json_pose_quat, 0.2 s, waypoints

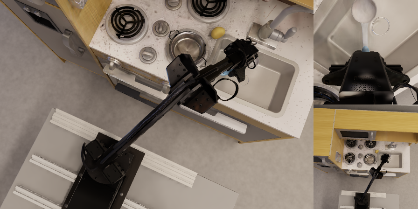R 383 -195 -3, 0 0 -100, -70 -71 0, 17. Camera 63 -93 832, 15 7 -99, 42 -91 0
{"arm": {"position": [0.383, -0.195, -0.003], "rotation": [0.001, 0.925, -0.379, -0.002], "gripper": 0.017}}

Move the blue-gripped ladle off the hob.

{"arm": {"position": [0.384, -0.199, -0.027], "rotation": [0.002, 0.915, -0.402, 0.002], "gripper": 0.000}}
